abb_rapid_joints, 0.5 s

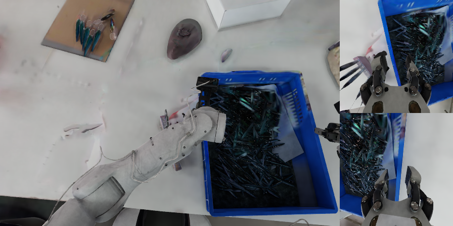R joints -49 -39 89 -53 -34 -37 74, 493 -564 139, 47 23 -85, 19 -97 -16, 47. L joints 33 -106 -39 -62 61 49 -67, 519 -135 174, 51 -18 -84, -10 -98 15, 49. Camera 231 -16 916, 34 3 -94, 9 -100 0
T_ROB_R: MoveAbsJ [-48.9,-38.9,89.4,-52.6,-34.3,-36.6,73.6], vmax, fine, tool0;
T_ROB_R: g_MoveTo 47.2;
T_ROB_L: MoveAbsJ [32.7,-105.9,-38.6,-62.2,60.7,48.6,-67.5], vmax, fine, tool0;
T_ROB_L: g_MoveTo 49.3;

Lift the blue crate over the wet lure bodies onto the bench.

T_ROB_R: MoveAbsJ [-48.8,-37.2,86.0,-52.6,-31.8,-35.6,71.9], vmax, fine, tool0;
T_ROB_R: g_MoveTo 45.8;
T_ROB_L: MoveAbsJ [40.8,-105.3,-36.4,-67.5,64.5,53.3,-66.1], vmax, fine, tool0;
T_ROB_L: g_MoveTo 48.8;
